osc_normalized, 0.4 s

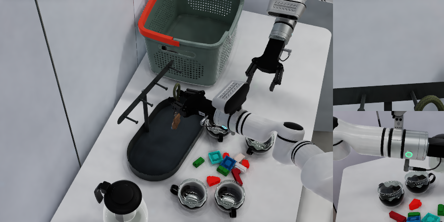R 319 -71 160, 10 92 -38, 97 -17 -15, 58. L 516 61 165, 92 -31 -24, -32 -95 0, 24. Camera 271 814 1060, 22 -60 -77, -94 -34 0

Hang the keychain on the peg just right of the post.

[0.000, 0.000, 0.000, 0.000, 0.000, 0.000, -1.00, 0.012, 0.032, -0.004, 0.000, 0.000, 0.000, 1.00]
